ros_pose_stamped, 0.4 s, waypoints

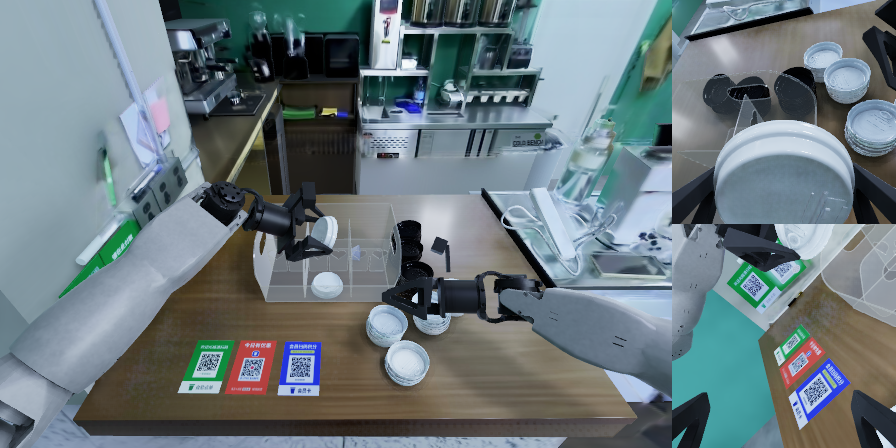R 573 -42 177, 17 97 -15, 68 -23 -69, 89. L 698 82 221, 23 -83 -50, -95 -10 -28, 80. Base. Camera 155 60 635, 81 0 -58, 0 -100 0
right_pose: {position: {x: 0.5726, y: -0.0421, z: 0.1770}, orientation: {x: -0.724, y: -0.230, z: -0.304, w: 0.575}}
right_gripper: {position: 0.0890}
left_pose: {position: {x: 0.6976, y: 0.0820, z: 0.2213}, orientation: {x: 0.593, y: -0.631, z: 0.443, w: 0.233}}
left_gripper: {position: 0.0798}
base: {forward: 0.0000, left: 0.0000, turn_left: 0.000}

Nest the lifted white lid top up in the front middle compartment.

right_pose: {position: {x: 0.5346, y: -0.0973, z: 0.1119}, orientation: {x: -0.818, y: -0.309, z: -0.282, w: 0.395}}
right_gripper: {position: 0.0900}
left_pose: {position: {x: 0.7468, y: 0.0867, z: 0.1836}, orientation: {x: 0.667, y: -0.682, z: 0.278, w: 0.114}}
left_gripper: {position: 0.0748}
base: {forward: 0.0000, left: 0.0000, turn_left: -0.002}
